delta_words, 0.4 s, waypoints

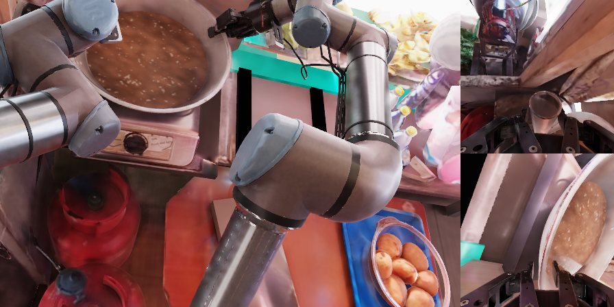R 206 775 742, -63 77 7, -74 -57 -36, 34. L -145 744 576, -28 87 41, 13 -39 91, 54. Camera 1065, 27 85 45, 95 -30 0

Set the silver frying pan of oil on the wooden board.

R up 1 near 1 tipaway 0 close 34 L left 1 down 1 tipaway 0 close 54
